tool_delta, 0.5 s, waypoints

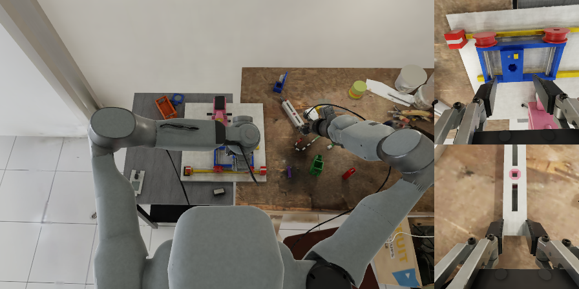R 335 1216 616, -22 86 45, 90 0 44, 28. L 65 1115 455, 1 97 26, -100 1 1, 48. Camera 1229, -1 91 40, 100 1 0

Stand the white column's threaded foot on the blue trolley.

R501500495500500500472 L487480509497472547495
